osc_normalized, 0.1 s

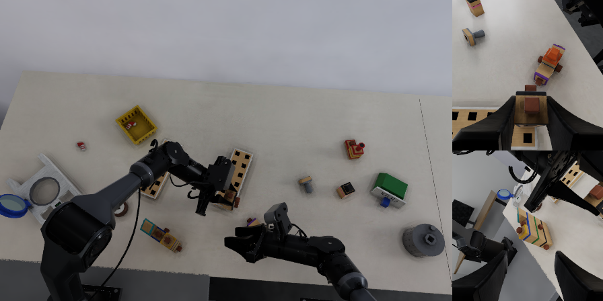R 179 -57 176, 16 91 -38, 50 -41 -76, 55. L 293 -37 116, -20 -67 -71, -96 29 0, 31. Camera 71 -36 966, 39 2 -92, 6 -100 0

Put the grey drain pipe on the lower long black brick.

[0.000, 0.000, 0.000, 0.000, 0.000, 0.000, -0.12, -0.001, -0.003, -0.013, 0.000, 0.000, 0.000, 1.00]
